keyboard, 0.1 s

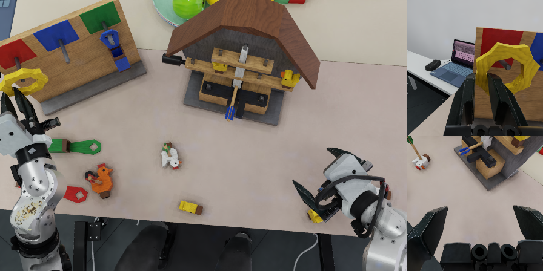R 196 677 106, -50 60 63, 74 -8 66, 82. L -323 619 221, -42 1 91, 90 -8 42, 15. Camera 820, 0 97 24, 100 0 0

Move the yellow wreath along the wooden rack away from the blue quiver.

L> a2 f2 w4 x15
